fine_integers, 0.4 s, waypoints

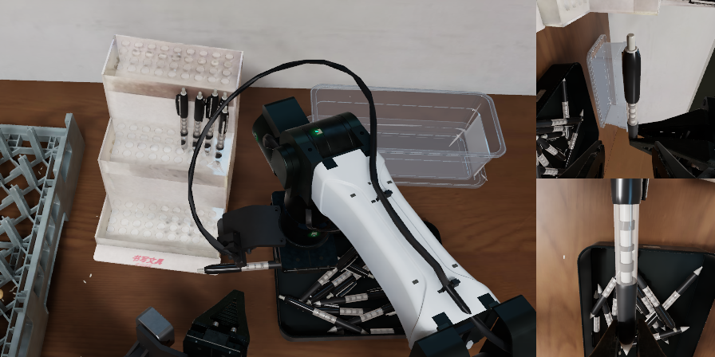R 332 -120 168, -1 -1 -100, 100 8 -1, 10. L 271 -43 166, 93 -33 -18, 18 -1 98, 28. Camera 2 -7 879, 53 -10 -84, -4 -100 9
33169,-12042,16841,-21318,-23072,258,958,27130,-4282,16650,14664,10907,8456,2797

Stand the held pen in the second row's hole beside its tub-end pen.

33261,-11957,16968,-21325,-23068,199,0,30208,-5448,16596,14339,11026,8242,2764
